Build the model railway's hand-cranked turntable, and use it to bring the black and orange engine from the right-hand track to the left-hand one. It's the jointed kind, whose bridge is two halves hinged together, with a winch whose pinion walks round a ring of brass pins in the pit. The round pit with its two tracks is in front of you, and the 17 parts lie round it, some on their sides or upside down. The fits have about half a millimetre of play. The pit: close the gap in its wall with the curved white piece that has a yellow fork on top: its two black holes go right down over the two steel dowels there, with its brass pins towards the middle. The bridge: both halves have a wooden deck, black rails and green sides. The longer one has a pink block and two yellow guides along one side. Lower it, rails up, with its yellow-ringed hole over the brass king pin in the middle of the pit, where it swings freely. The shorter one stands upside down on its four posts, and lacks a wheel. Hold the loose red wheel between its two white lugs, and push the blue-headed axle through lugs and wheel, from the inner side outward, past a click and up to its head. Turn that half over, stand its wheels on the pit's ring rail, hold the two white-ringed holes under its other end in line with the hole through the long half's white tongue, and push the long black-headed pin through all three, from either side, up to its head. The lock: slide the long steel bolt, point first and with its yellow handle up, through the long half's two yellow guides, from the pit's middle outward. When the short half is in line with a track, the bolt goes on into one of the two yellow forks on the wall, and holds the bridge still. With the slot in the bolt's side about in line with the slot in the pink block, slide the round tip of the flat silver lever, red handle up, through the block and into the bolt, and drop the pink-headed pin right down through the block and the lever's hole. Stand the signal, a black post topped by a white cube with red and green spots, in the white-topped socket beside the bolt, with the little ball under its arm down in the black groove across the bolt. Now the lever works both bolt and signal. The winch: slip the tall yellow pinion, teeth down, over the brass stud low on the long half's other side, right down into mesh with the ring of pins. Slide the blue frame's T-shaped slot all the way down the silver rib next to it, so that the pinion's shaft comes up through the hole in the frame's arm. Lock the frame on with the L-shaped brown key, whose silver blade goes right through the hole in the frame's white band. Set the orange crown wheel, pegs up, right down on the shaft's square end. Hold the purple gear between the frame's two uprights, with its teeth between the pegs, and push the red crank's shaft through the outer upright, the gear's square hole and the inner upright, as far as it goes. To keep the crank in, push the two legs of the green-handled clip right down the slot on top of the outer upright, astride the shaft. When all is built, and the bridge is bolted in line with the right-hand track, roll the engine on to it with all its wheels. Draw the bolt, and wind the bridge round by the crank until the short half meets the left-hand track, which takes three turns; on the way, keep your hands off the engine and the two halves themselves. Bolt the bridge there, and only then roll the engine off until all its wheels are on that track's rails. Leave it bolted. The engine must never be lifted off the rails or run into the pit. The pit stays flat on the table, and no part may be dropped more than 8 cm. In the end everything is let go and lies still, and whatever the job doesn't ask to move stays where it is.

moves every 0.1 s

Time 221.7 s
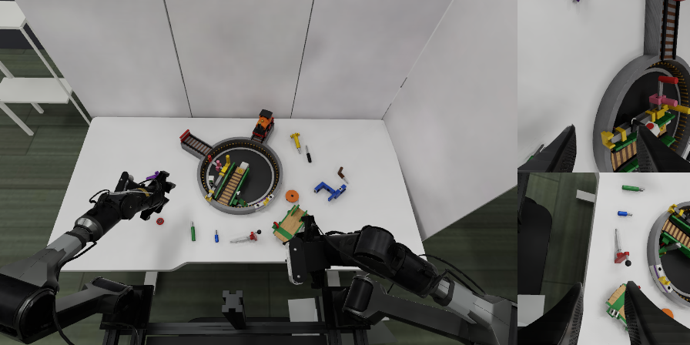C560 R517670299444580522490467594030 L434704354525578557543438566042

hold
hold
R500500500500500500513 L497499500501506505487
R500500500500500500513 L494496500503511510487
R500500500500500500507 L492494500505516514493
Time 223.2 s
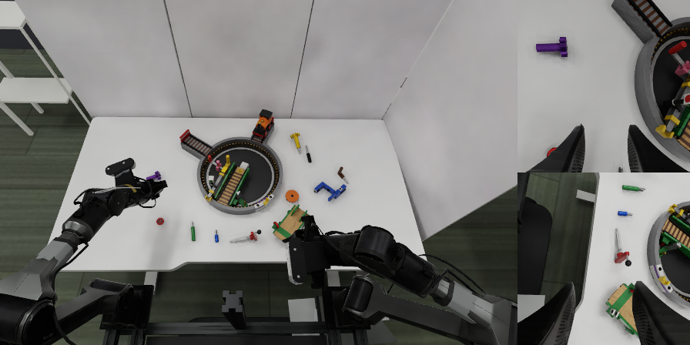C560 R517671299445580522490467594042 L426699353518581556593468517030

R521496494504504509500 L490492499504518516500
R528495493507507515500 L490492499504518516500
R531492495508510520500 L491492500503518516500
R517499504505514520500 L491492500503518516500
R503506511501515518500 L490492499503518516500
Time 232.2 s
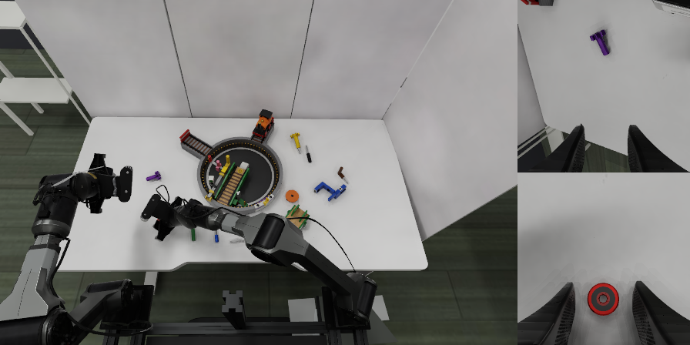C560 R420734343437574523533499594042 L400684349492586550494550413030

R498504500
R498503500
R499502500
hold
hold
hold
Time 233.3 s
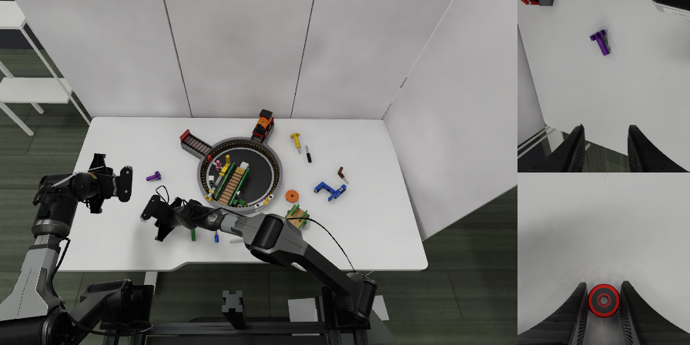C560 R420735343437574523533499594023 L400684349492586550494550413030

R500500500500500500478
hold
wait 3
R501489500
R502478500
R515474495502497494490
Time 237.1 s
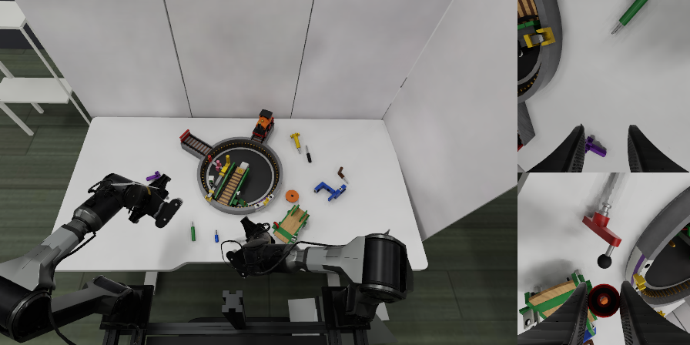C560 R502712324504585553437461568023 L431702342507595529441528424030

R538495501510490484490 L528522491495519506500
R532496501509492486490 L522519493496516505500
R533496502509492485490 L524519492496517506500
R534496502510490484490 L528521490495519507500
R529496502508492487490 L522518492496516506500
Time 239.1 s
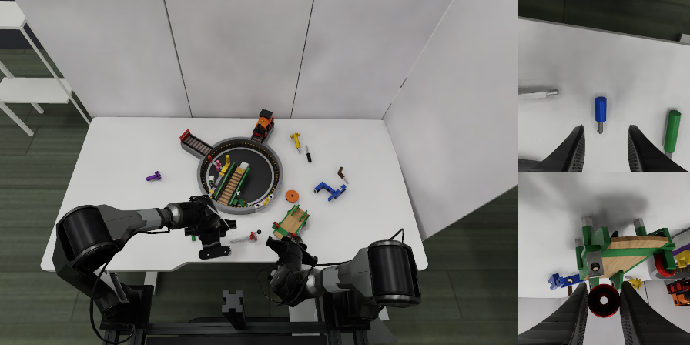C560 R525717322517567572408483536023 L465727326496600508402497482030

R504500502 L503510500501504501500
R503500501 L502511501501503500500
R502499501 L501512500501503500500
R502499501 L500511500500503501500
R502499501 L498509499500503502500
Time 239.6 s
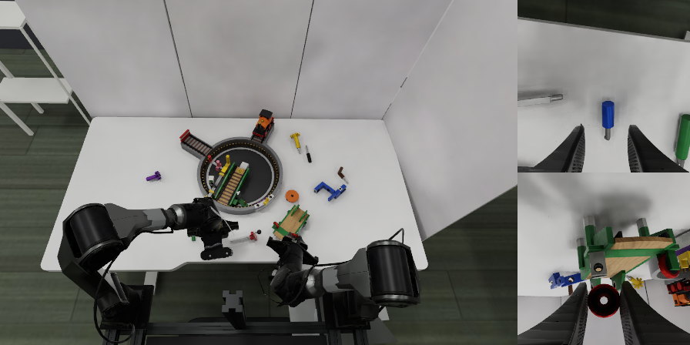C560 R526717322517567573408484536023 L467730327497600509401498484030

L498506499
L498504499
L498504499
L499504499
L499503498
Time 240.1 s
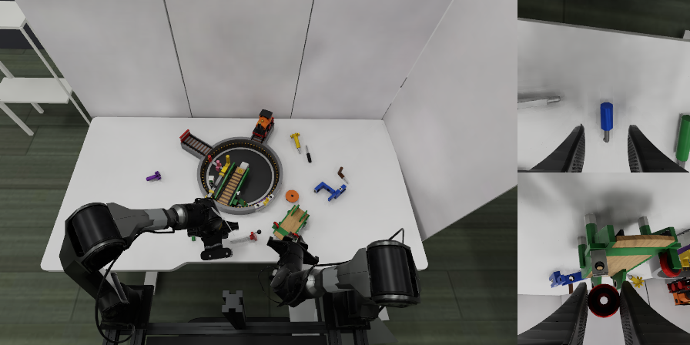C560 R526717322517566573408485536023 L466730327496600509401497485030

L499502498
L499501499
hold
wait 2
L500507500
L500511501
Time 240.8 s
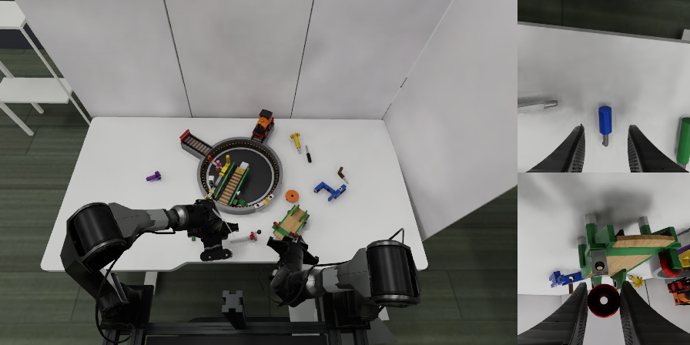C560 R526717322517566573408485536023 L466732326495599509401497486030

L500513501
L501509501
L500507502
L500507502
L500508502
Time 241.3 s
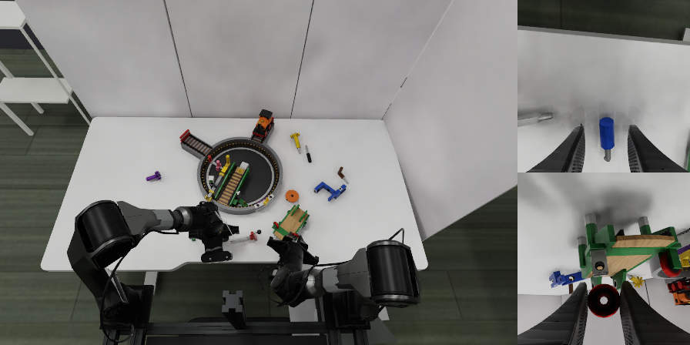C560 R526717322517566573408485536023 L466736326495599509401496488030

L499509502
L499506502
L499505502
L499504502
L499503502
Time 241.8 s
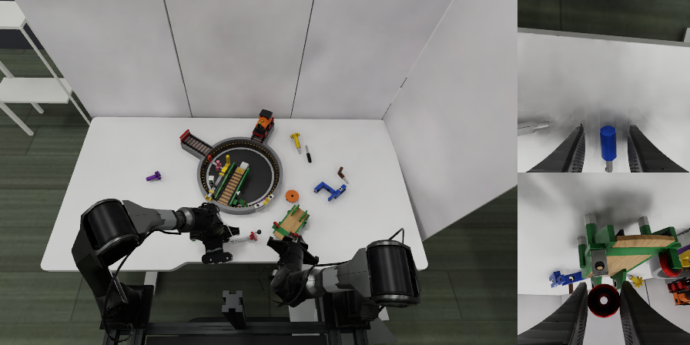C560 R526717322517566573408485536023 L467738326495599509401496488030

L498501502
L498500502
L498500502
hold
hold
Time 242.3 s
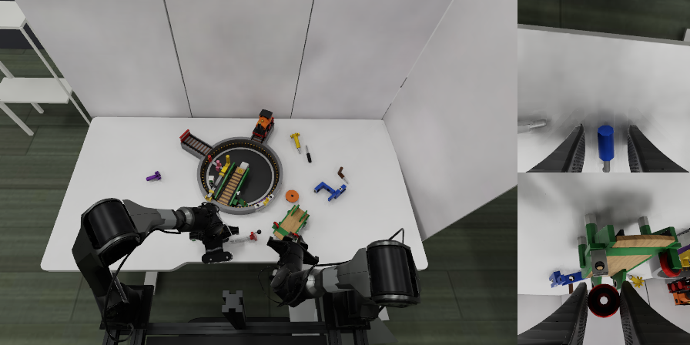C560 R526717322517566573408485536023 L466738327495599509401496487030

hold
hold
L501500500500500499471
L501500500500500499471
L500500500500500500485
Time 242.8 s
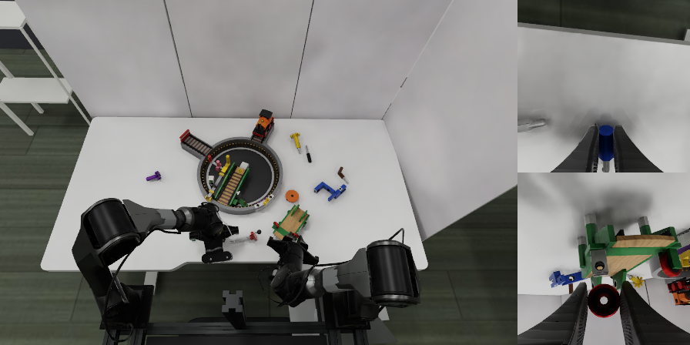C560 R526717322517566573408485536023 L466739327495600509401497486010

L500499500500500500491
L500499500500500500491
L500500500500500500491
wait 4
L501488500
L501477500500500499491
L510460504503497493491
L520448508506493488491
L527448510505488485491
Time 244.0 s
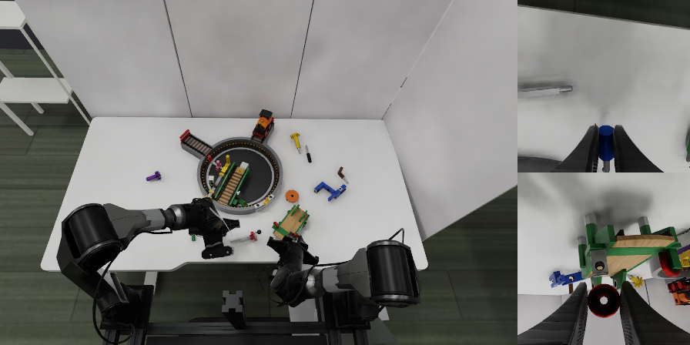C560 R526717322517566573408485536023 L469727329503599514402505483010

L531452509504483484491
L531459507501480484491
L531463506499479484491
L530466505496478485491
L529468504495478486491
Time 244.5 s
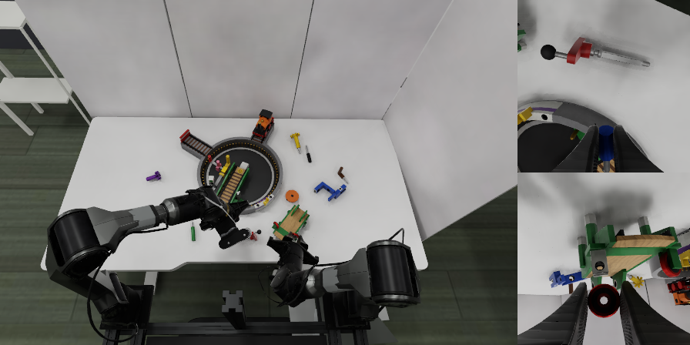C560 R526717322517566573408485536023 L481713333519597518413525458010

L529471503493478487491
L529474503492478487491
L528478502491478488491
L528481502490478489491
L527483501489478489491
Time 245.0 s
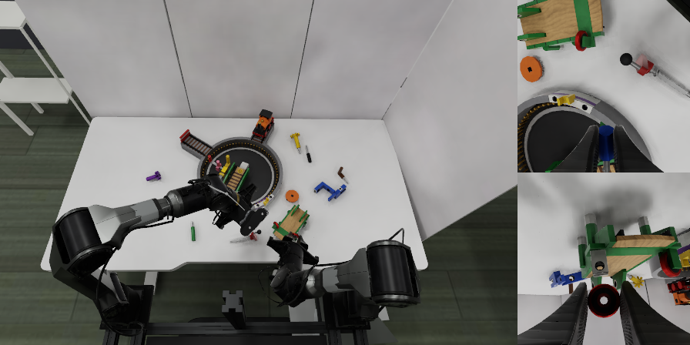C560 R526717322517566573408485536023 L492704336529594517435532431010

L527484501489478489491
L527486500488478490491
L527486500487479490491
L527487499486479490491
L526488499486479491491
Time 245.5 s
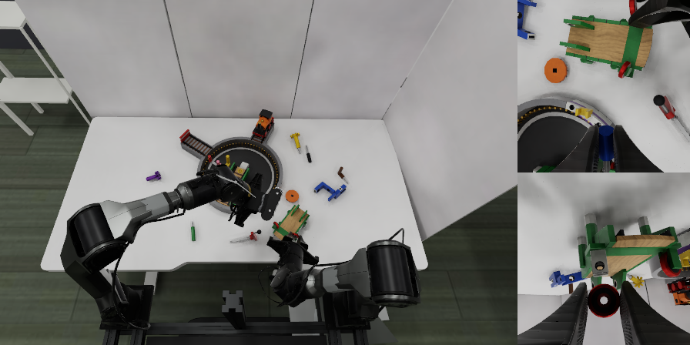C560 R526717322517566573408485536023 L502699337536592513463527411010

L525489500485479491491
L524491499485480492491
L518493498489486494491
L516494498490487495491
L515494498490488495491
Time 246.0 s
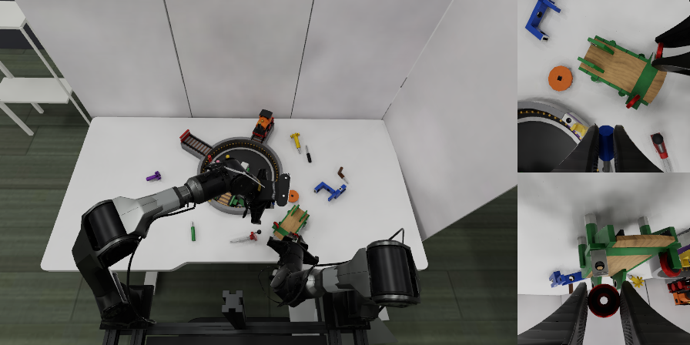C560 R526717322517566573408485536023 L510697338541591509486516402010

L516494498490488495491
L512495498493491496491
L511496498493492497491
L511496498493492497491
L512495497492491496491
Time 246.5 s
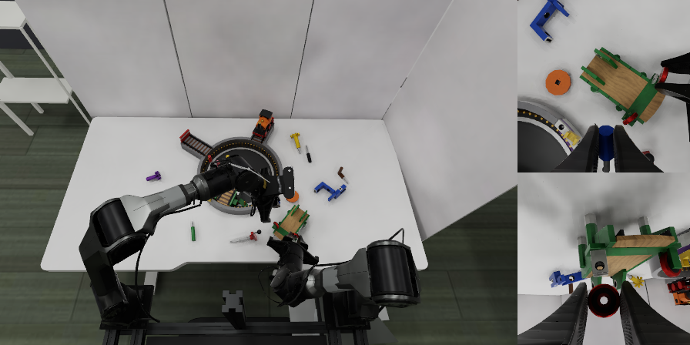C560 R526717322517566573408485536023 L514696338543590506500507400010

L513495497492491496491
L511496497493493496491
L508496497495496497491
L505496497497498498491
L504496498
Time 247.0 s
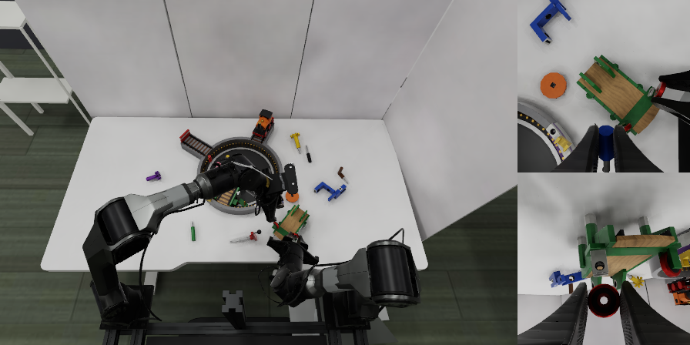C560 R526717322517566573408485536023 L516696338545589504507501400010

L504496498
L504496499
L503497499
L502498498
hold
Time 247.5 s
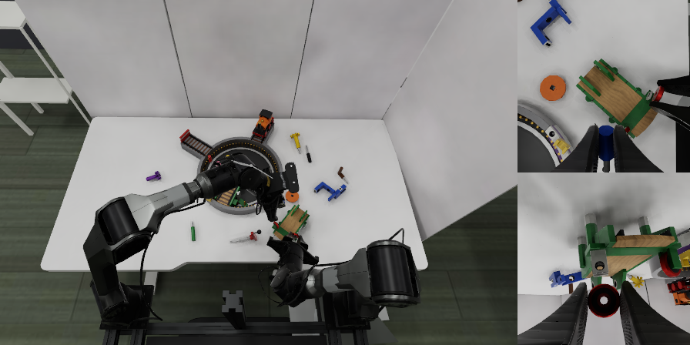C560 R526717322517566573408485536023 L517695338546589504508500400010

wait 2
R500502500
R500505501
R500505501
R500504500
R499504499
R499504499
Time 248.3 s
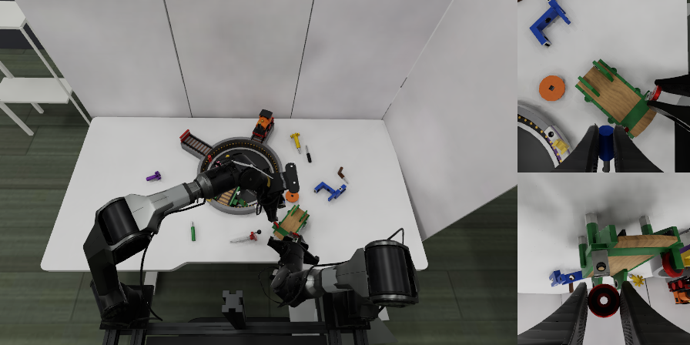C560 R527717322518565573408484536023 L517695338546589504508500400010

R499504499
R498504499
R498504499
R499503499
R499503500
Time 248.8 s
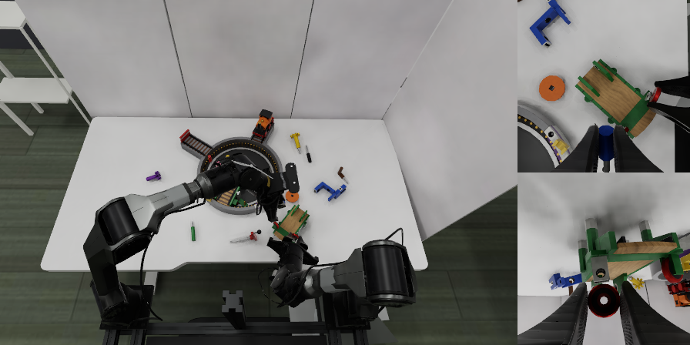C560 R526718322517566573408485536023 L517695338546589504508500400010

R500504500
R500505500
R500505500
R500503500
hold
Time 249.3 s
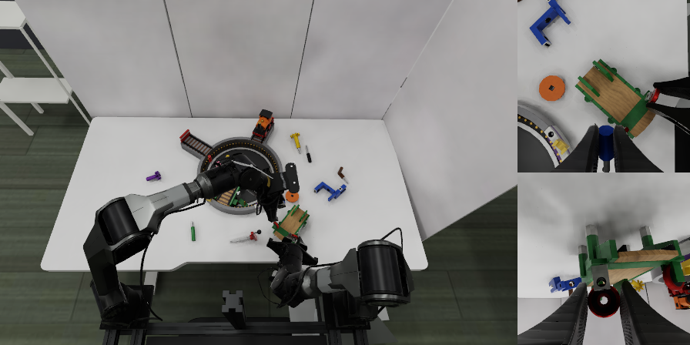C560 R526720322517566573408484536023 L517695338546589504508500400010

hold
hold
R501503500
R500506500
R500508500
R499508500
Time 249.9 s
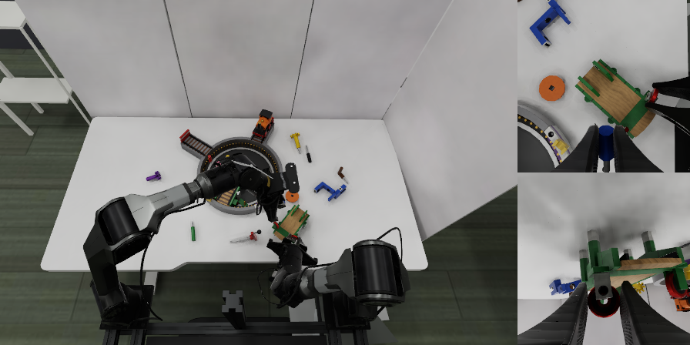C560 R526722322518566573408485536023 L517695338546589504508500400010

R500505500
R500503500
hold
hold
hold
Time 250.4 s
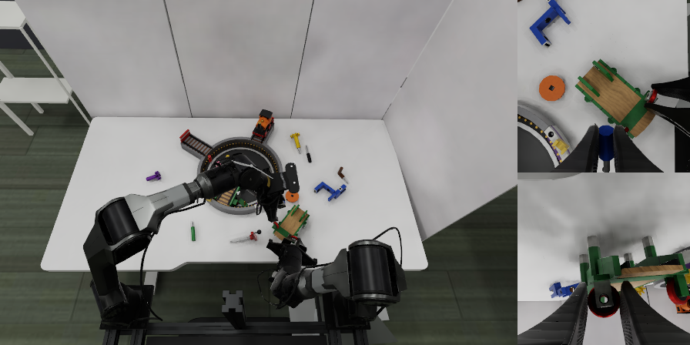C560 R526723322517566573408484536023 L517695338546589504508500400010

hold
L504505500495494500491
L507511499489489500491
L510515498485485501491
L510517497483483501491
L510516498483482501491
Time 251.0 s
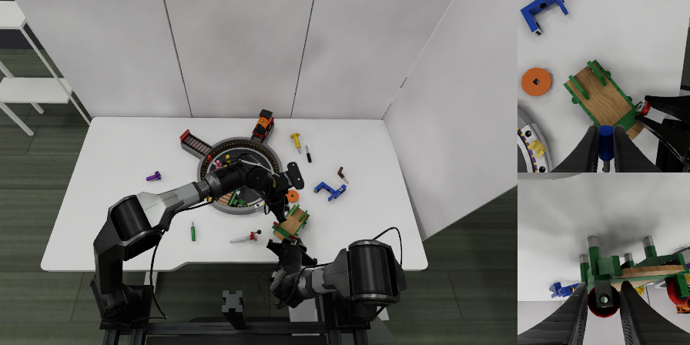C560 R526723322517566573408485536023 L521699337545589497524485404010

L509516498483482501491
L509515499483482501491
L509516499483482502491
L509516499484482502491
L509516499484482502491
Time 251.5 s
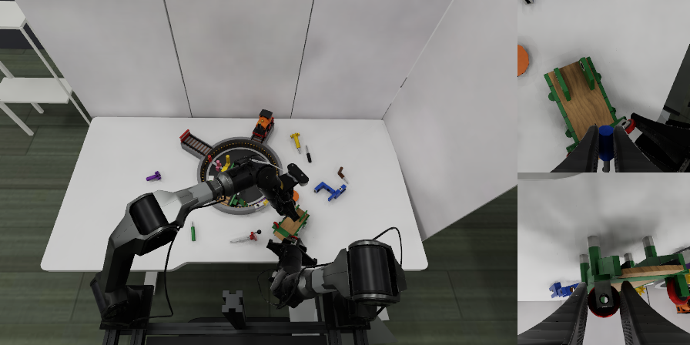C560 R526723322517566573408485536023 L525706335544589488547466418010

L508515500483482503491
L508515500483482503491
L508515500483482503491
L508516499484482503491
L509516499484482504491
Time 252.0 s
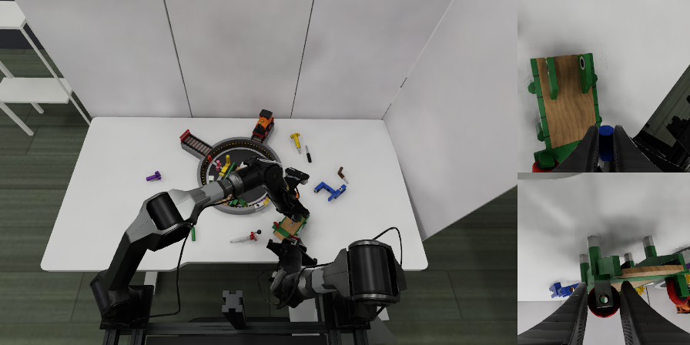C560 R526723322517566573408485536023 L530712334544587480566453442010

L509516499484482504491
L507515499485484504491
L505514500487487503491
L503511500490490503491
L502508501493493502491
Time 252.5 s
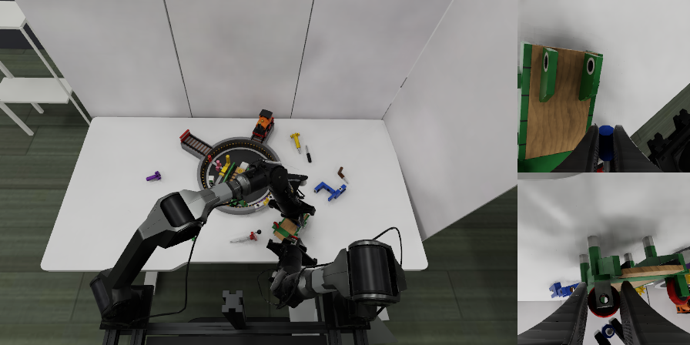C560 R526723322517566573408485536023 L533718333545585473578448465010

L501507502496496501491
L500507502498497500491
L499508503
L498509503
L499508504
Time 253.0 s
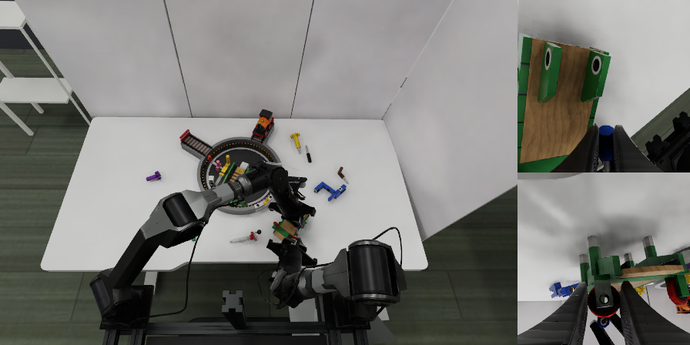C560 R526723322517566573408485536023 L534721333544585472579448468010

L499506504
L498504504
L498503504
L498502505
L499501505
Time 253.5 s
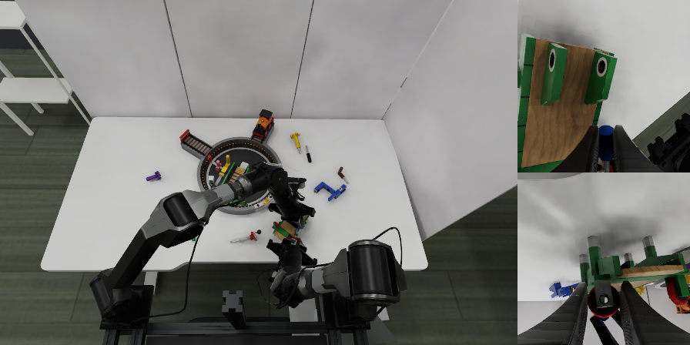C560 R526723322517566573408485536023 L533722333544585472580448469010

L499501504
L500501502
hold
hold
hold
L499503499
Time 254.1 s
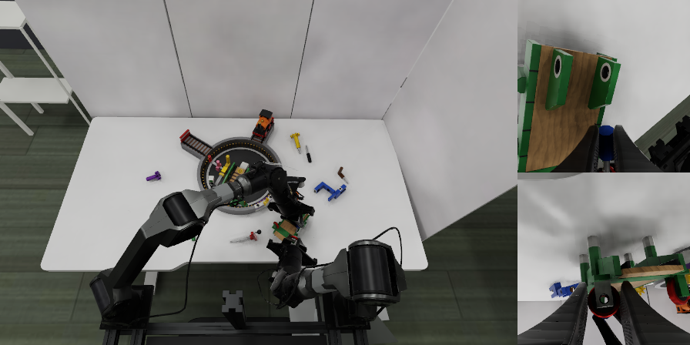C560 R526723322517566573408485536023 L533722334545585472580448469010

L499506497
L499506497
L500503497
L501501498
L501499498
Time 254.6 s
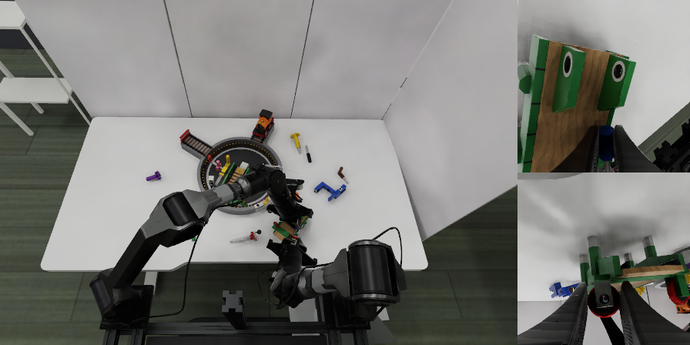C560 R526723322517566573408485536023 L533725333544585472580448469010

L501498498
L501497498
L502496499
L502496498
L502496498
L502496499
L501497499
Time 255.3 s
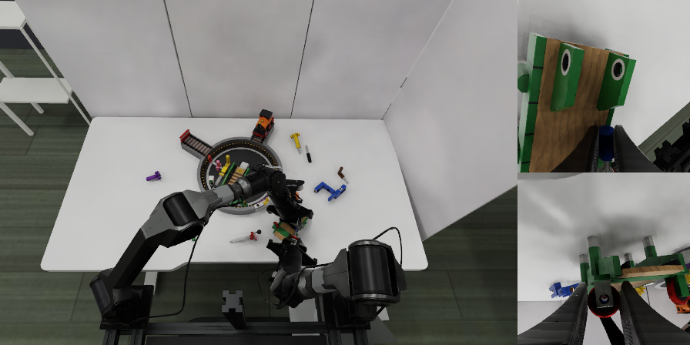C560 R526723322517566573408485536023 L533725333544585472580448469010

L501497500
L501497500
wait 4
L499500500
L499500499
hold
